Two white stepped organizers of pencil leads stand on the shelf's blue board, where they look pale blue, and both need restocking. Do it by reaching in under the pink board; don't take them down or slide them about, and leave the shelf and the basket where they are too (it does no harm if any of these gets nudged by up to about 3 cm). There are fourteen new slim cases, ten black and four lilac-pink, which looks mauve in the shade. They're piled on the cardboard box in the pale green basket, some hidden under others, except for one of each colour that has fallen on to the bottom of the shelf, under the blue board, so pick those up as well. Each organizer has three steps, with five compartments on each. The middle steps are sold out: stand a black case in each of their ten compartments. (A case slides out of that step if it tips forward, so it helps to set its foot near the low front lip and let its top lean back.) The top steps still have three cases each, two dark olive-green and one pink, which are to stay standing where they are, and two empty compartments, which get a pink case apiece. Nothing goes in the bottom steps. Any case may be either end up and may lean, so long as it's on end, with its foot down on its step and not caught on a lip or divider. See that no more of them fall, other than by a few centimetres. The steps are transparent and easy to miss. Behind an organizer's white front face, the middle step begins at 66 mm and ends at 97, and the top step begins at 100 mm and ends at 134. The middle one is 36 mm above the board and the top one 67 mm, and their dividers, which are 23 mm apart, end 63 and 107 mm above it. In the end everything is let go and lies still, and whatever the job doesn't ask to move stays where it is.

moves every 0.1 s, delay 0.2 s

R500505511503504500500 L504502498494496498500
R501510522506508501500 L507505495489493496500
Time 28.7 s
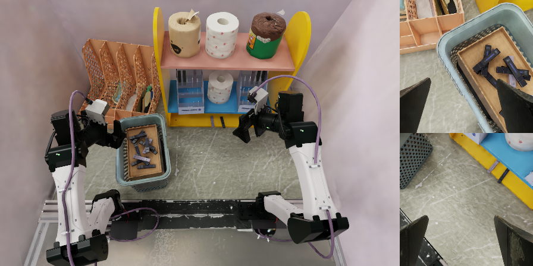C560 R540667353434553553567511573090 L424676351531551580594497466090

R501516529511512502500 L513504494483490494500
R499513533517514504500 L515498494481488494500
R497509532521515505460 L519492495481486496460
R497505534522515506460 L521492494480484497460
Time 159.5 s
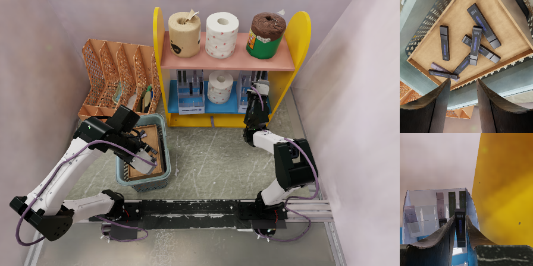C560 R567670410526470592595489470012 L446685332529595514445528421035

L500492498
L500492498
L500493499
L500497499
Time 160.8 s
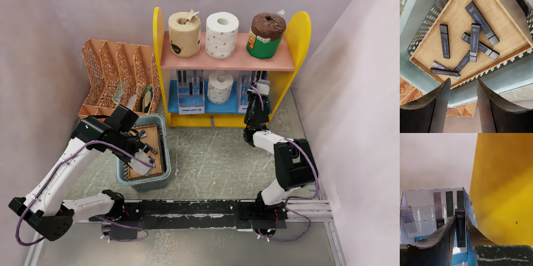C560 R568670410527471592594488468012 L446684332529595514443529423035

R511506518498504500490 L501531498486500508500
R507508513498502499490 L500531497487500508500
R504508510 L499528497488500508500
R504508508498501499490 L499524496490500506500
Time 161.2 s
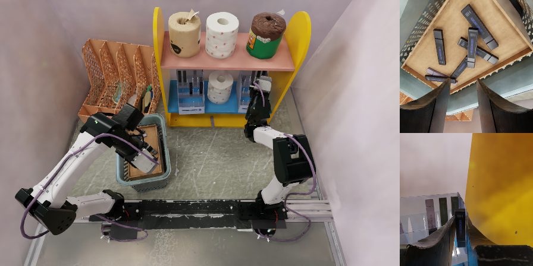C560 R571670414531470590593489465012 L447689333524597506442519421035

R502506507 L499521496491500506500
R501504506 L499519496492500505500
R500503505 L499518496493500505500
R500502504 L498518496493500505500
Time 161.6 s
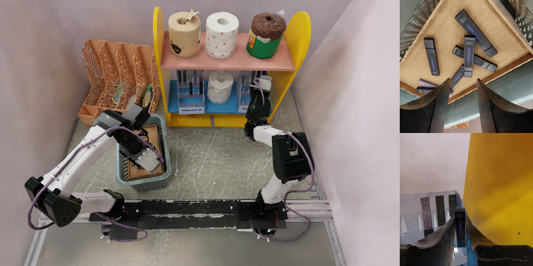C560 R573672416532472590592488464012 L447694333519598498441510420035

R500501503 L498517496493500504500
R500500503 L499514497495500504500
R500501503 L500511498496500503500
R499500502 L500509497497500503500
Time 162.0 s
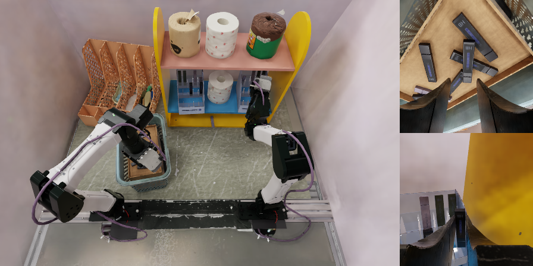C560 R573672417532472590592488463012 L447697333517598493441505419035

L500509497497500502500
R499498500 L499508497497500502500
R499498500 L499508497497500502500
R499498500 L499507497497500502500
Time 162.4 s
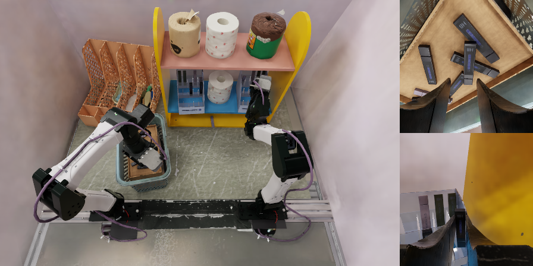C560 R573673417532472591592487463012 L447697334516598492441503419035

R499498500 L499507496497500502500
L499506496
L499505497
L500503498
L500502499
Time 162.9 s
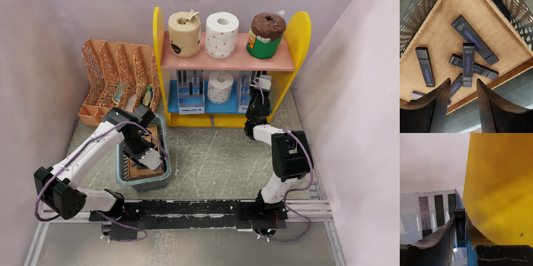C560 R573673417532472590592487463012 L447699333515598491441501419035

hold
hold
hold
hold
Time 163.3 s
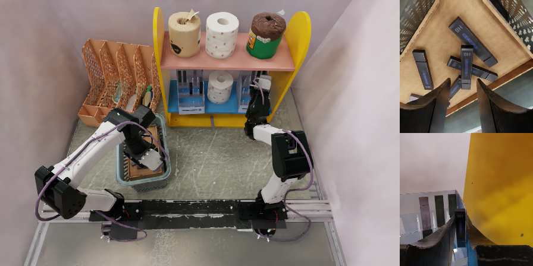C560 R573672417532472590592487464012 L447699333514598490441500420035

R499506500498500500490 L500499500501500500472
R499512501496500500490 L500499500501500500472
R499519502493500499490 L500499500501500500481
R499526502491500499490 L499500500500499500495
R499531503489500498490 L499493500504499498495
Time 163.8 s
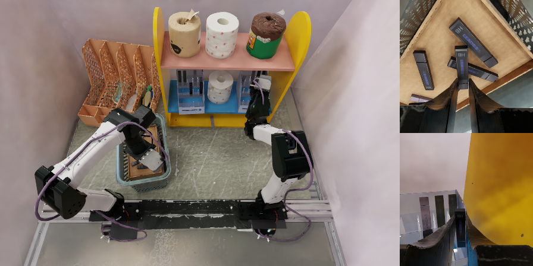C560 R573672417532472591592487464012 L447699333515598490440500420013

R499534503487500498490 L499487500507500496495
R499530501489500498490 L499480500510500494490
R499524500491500499490 L499477500511500494490
R499520499493500499490 L500478501510500494490
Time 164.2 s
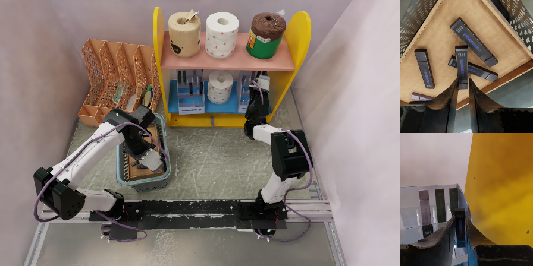C560 R573676418532476592592485464012 L447698333516598492441503420013

R499519499493500499490 L500481502508500495490
R499518499494500499490 L501483503507500496490
R499518499494500499490 L501482504507500496490
R500517499494500499490 L502480504508500495490
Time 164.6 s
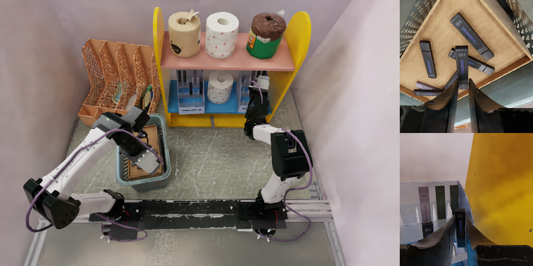C560 R573677418532477592592484464012 L447695332520598499441511420013

R500514499495501500490 L502479504508500495490
R500510499497501500490 L501479503508500495490
R500505499 L501482503507500496490
R501501499 L501486503505500497490
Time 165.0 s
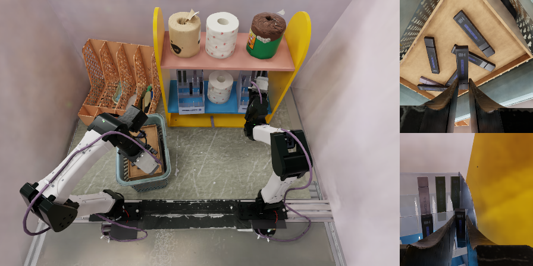C560 R573680418531481593592482465012 L447692332522597503441516421013

L501488503504500498490
R501498499 L501489503504500498490
R501498499 L501489503504500498490
L501489503504500498490
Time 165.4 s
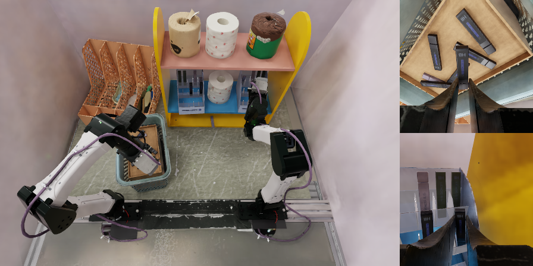C560 R573682418531482593592481466012 L447691332524597505442518421013

R501498499 L501490502503500498490
R501498499 L500494501
L499498500
hold
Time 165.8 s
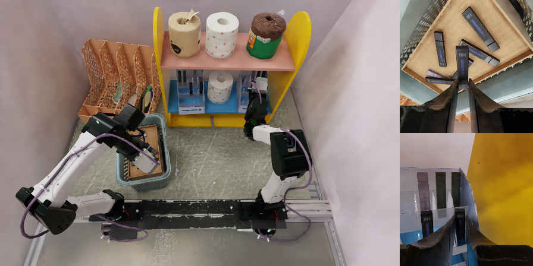C560 R573682418531482593592481465012 L447688333525596508442522422013

hold
hold
R500498500500500500514 L504497500501496495490
R500498500500500500507 L509493500501493490490
R500495500501500500506 L515490501501489484490
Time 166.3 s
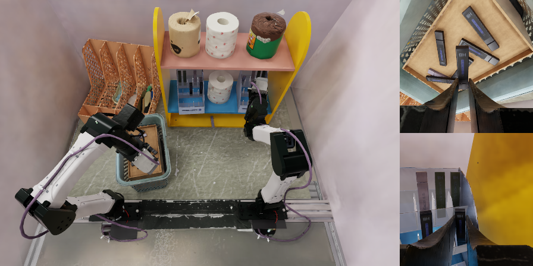C560 R573682418532482593592481465012 L447688333526596508442522422013

R501492500502500500500 L519489502499485480490
R500489500 L522490505498483477490
R500486500504499501500 L524491506497483475490
R497481491505498501500 L525492506496483474490
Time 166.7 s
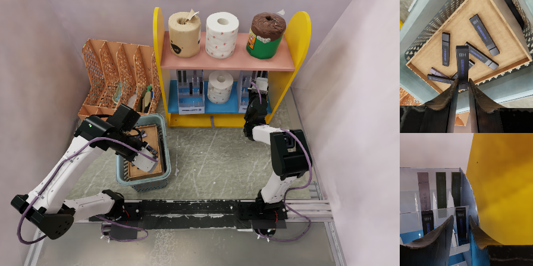C560 R573682418532482593592481465019 L449685331536593511452528417013

R493476481506497501500 L526495505494484474490
R488472468506494501500 L527497504493486475490
R483468459508492502500 L527497505492487476490
R484471464507493502500 L524498506493490479490
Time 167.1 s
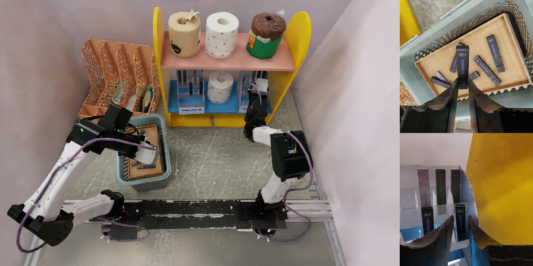C560 R573681415532482593592481465019 L454682332553583517473535410013

R480480466506487504500 L525496506492491478490
R476489468504481507500 L527495506492491477490
R480495476502483506500 L523496505493494481490
R475493479502479508500 L525494505492494479490
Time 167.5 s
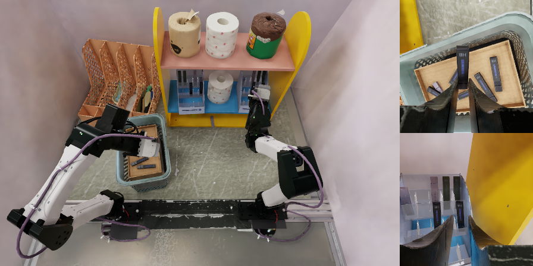C560 R569674403526477594594486470019 L459680333565573518490533406013

R471495481501475509500 L527492506491495477490
R467503476499472510500 L532492507488495474490
R465501473499471511500 L536489507487496472490
R463499471499470512527 L538485507487497471490
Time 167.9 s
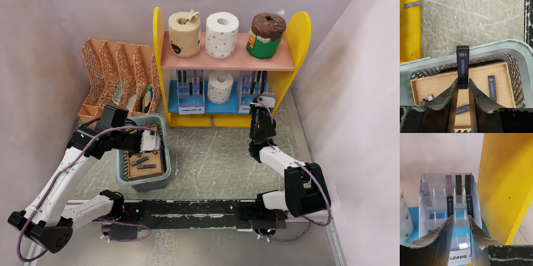C560 R564672395513475596599494485019 L464679333576562518501526403012

R461501470497469512527 L538482507486498470490
R459504468496469512519 L537481505487500471490
R458505466495469511500 L535481505487502473490
R466507475495476508500 L527484504491502479490
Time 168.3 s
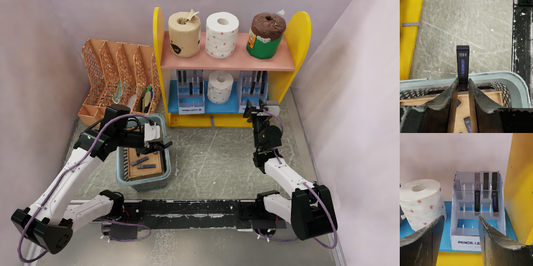C560 R556670385492473596599505510046 L473677335588545515511511401012

R465507474495476508500 L524485502492503482490
R463507471495475508500 L523488501491504483490
R465508473495477506500 L520492501492504486490
R464503468496476507500 L519493501491504486490
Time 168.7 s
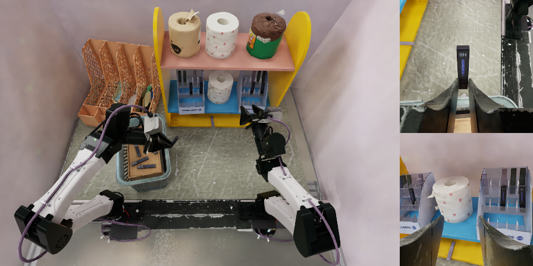C560 R548669377475472593594515530046 L479674336595529512513498401012

R464501466496476507500 L519494502491504486490
R467504470496478506500 L517496501492504488490
R467503467496477506500 L517496501491504488490
R466504466496476506500 L517494501491504488490
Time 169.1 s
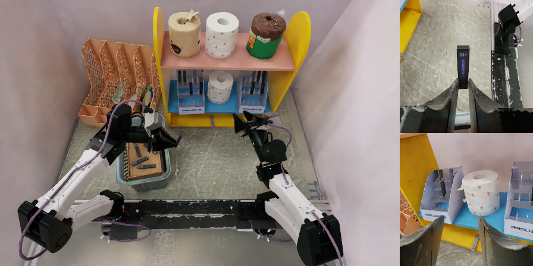C560 R541669369462471588587521545046 L483672336598519509511489401012

R471505471496479505500 L514496500492504490490
R470503467496477506500 L514496500491504490490
R469502465495476506500 L513495500490505489490
R474502471495479505500 L511497499492504491490
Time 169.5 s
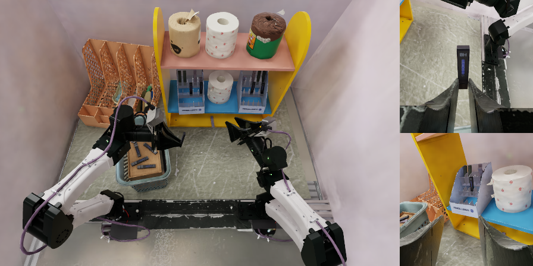C560 R532668359446468578574527562046 L488670337599509505507477403012

R473499468495477505500 L511498499490505491490
R473500468493476506500 L511495499490505490490
R470500463491472506500 L513495499488506490490
R470500462490471506500 L512497499487506490490
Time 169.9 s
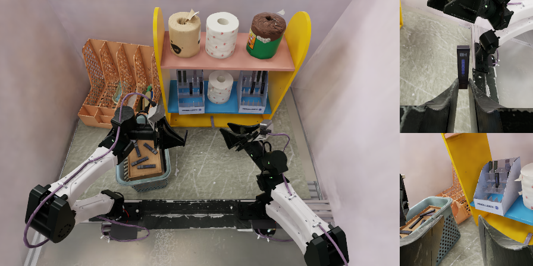C560 R526667351435465568560532573046 L490669337600502501502467405012

R478498470492477505500 L509496498490505492490
R481496473493478504500 L508496497492505492490
R483495476494480504500 L508496497493504493490
R484493477495481503500 L508499497493504494490
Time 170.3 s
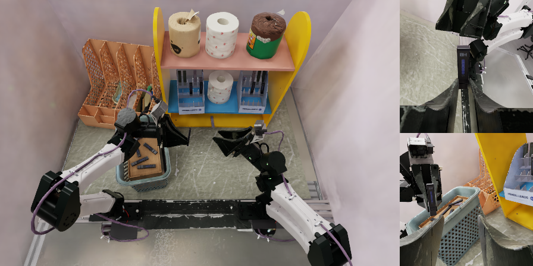C560 R519667343423467555540542581046 L493668338600494496494456411012

R485493479495483503500 L507502498494503496490
R487493486497487501500 L506503499495503497490
R488490492498491501500 L506505499496502497490
R489489497500493500500 L507506500497502498490
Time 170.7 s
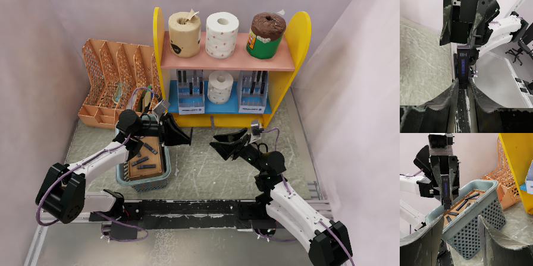C560 R515667338417468546528548583046 L495667337599489493488450414012

R489486498500494500500 L508506500498502498490
R490483499501495500500 L508506501498502498490
R491483498502495501500 L507505501
R494486498502496501500 L504503501
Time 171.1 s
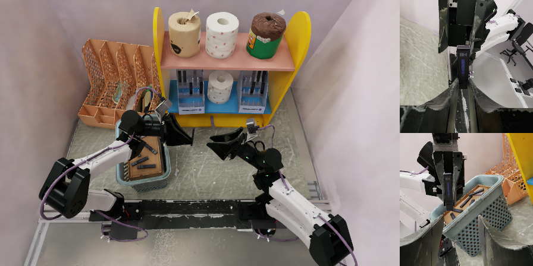C560 R512668338415470544525551582046 L497668338599488491486447416012

R496489497502497501500 L503500500
R497487496503497501500 L502499500
R498487496503497501500 L502500500
R498487496503497501500 L502500500
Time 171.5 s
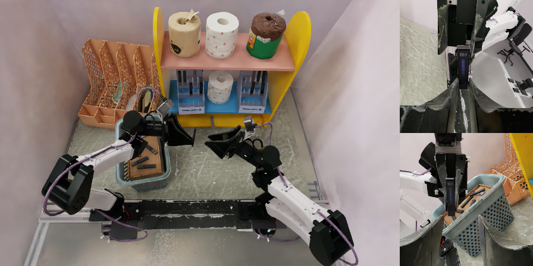C560 R511668339414472543524552582046 L498669338599488490485445418012

R498488496502497501500 L502501500
R499493497 L502502501
R499498498 L501502501
L500503502
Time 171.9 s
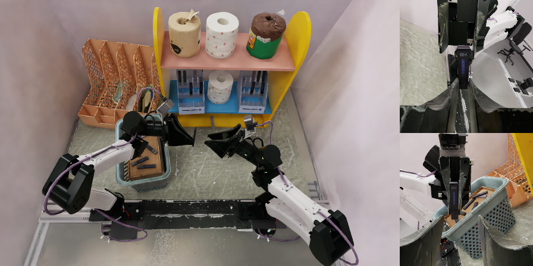C560 R510665338414470541522550584046 L498668337598487489483447417012

L500502502
L500502502
L500503502
L500503501
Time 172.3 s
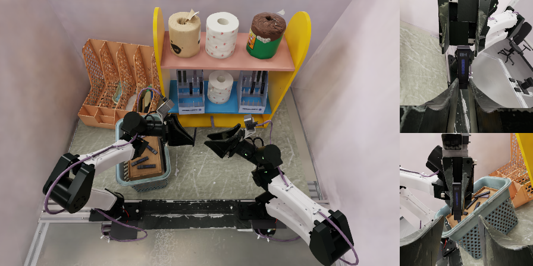C560 R510665338413470540521550584046 L498668337598486489483448416012

L500502501
hold
hold
hold
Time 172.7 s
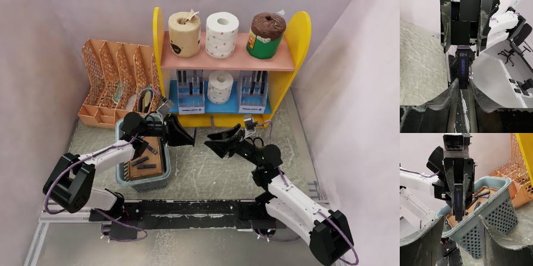C560 R510665338413470539521550584046 L498669338599486490484447417012

R493496503499499499500
R486493505498497499500
R486492505499497499500
R485495507498497499500
R488497506498498499500
R488491504500498500500
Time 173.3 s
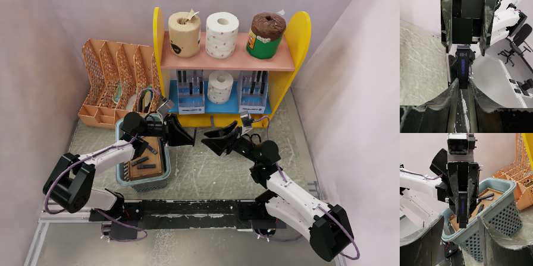C560 R507662338412470537518550585046 L498669338599486490484447417012

R490489502501498500500
R491493503
R492495503500499500500
R492497504499499499500
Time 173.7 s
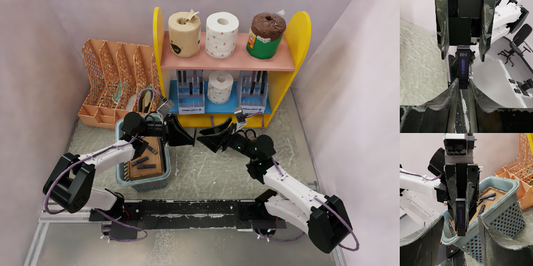C560 R503662340410472535516552584046 L498669338599487490484447417012

R493496504
R494495503500499500500
R495498502
R497500502
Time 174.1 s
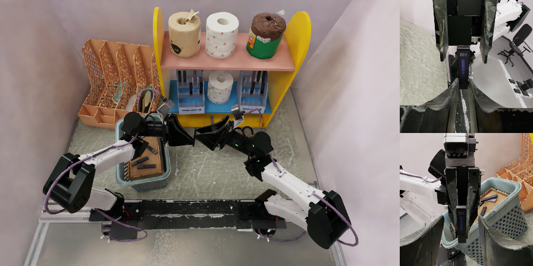C560 R501661341410473534515553584046 L498669338599487490484447417012

hold
R499497499
R499497499
R499497498
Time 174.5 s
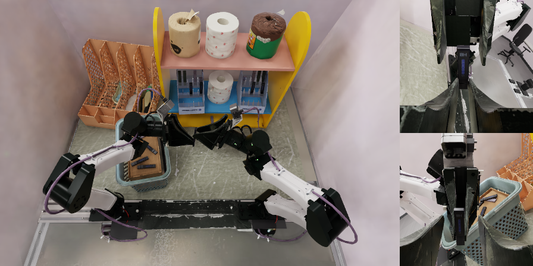C560 R500661342409474533515553583046 L498669338599487490484447417012

R500498499
hold
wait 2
R501499500500501500461
R501499500500501500461
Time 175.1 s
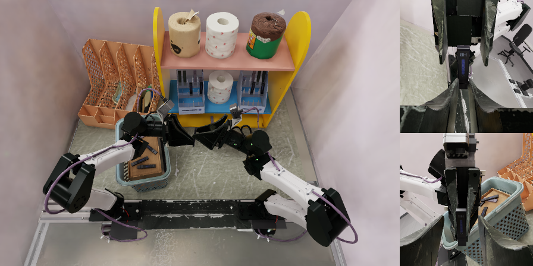C560 R499661341409473533515553583046 L498669338599487490484447417012

R501499500500501500473
R500499500500500500495
R500499500500500500495
R500499500500500500495
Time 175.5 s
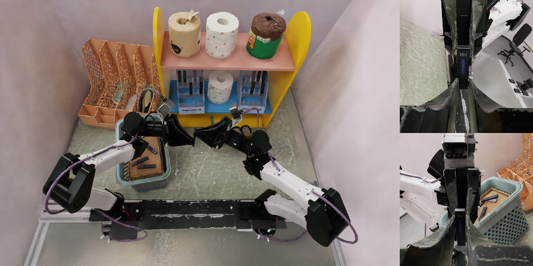C560 R499661341409474533515553583012 L498669338599487490484447417012

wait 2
L500499500500500500519
L500499500500500500519
L500500500500500500517
hold
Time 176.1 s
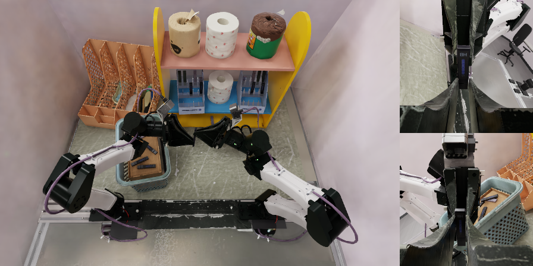C560 R499660341409474533515553583013 L498669338599487490484446417021

R509504497501502500490 L490503502500496501500
R517507495502505501490 L479506505499492501500
R528511502505511500490 L471511507499486503500
R535517512506517499490 L465514508499481505500
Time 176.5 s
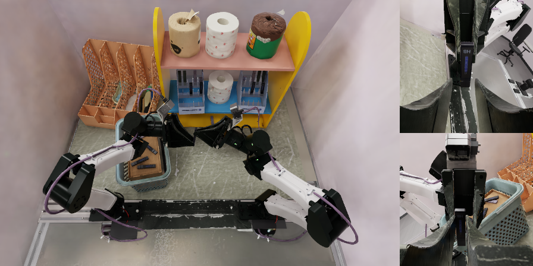C560 R500659341410472533515552584013 L498669338599487491485446417030

R536519529507523497490 L472515507499481508500
R535520538506525495490 L478517507499482510500
R524518531504519495490 L487519507498487509500
R524517533503518494490 L489523508497488510500
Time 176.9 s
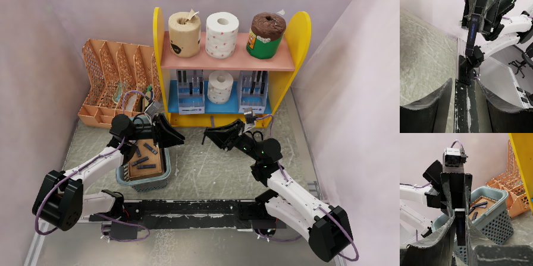C560 R510658342416467543526545585013 L489670340599490507500445416030

R526516534503518494490 L488523508498488511500
R525516533502517494490 L488518506499490510500
R527515537501518494490 L487512505502490510500
R527513538501518494490 L487509505503491510500
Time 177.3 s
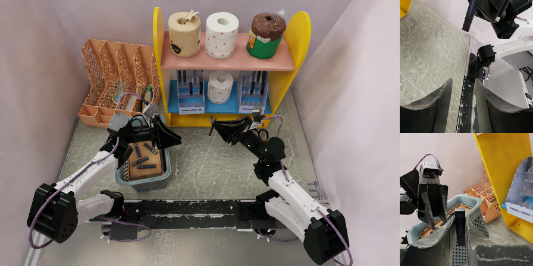C560 R517659351423467555542540582013 L486674342598499518515443419030

R529511539502518495490 L487506506503491510500
R532505540503519495490 L486504506504492511505
R533500539504518495490 L485504506504492512505
R535496539506519495490 L484504505504492512500
